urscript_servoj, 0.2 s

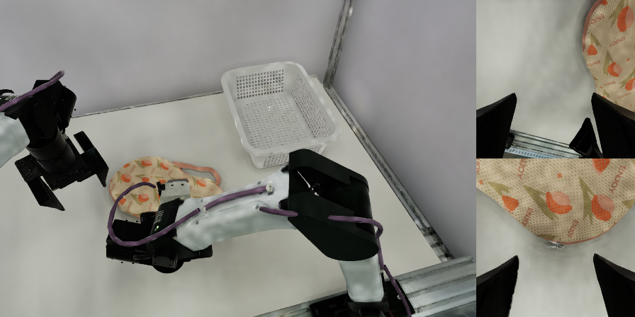R joints 68 112 77 -44 41 73, 218 26 53, 66 -10 -74, -15 -99 0, 85. L joints -18 101 91 -67 -11 -41, 337 208 151, 26 11 -96, 42 -91 1, 85. Camera -122 -15 724, 62 -16 -77, -26 -97 0
servoj([1.1913, 1.9491, 1.3420, -0.7713, 0.7126, 1.2762]) # right
rq_move(0) # right
servoj([-0.3107, 1.7632, 1.5814, -1.1651, -0.1895, -0.7178]) # left
rq_move(0) # left

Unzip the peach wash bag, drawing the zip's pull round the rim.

servoj([1.1981, 1.9548, 1.3527, -0.7993, 0.7498, 1.2901]) # right
servoj([-0.3115, 1.7677, 1.5963, -1.1842, -0.2075, -0.7216]) # left
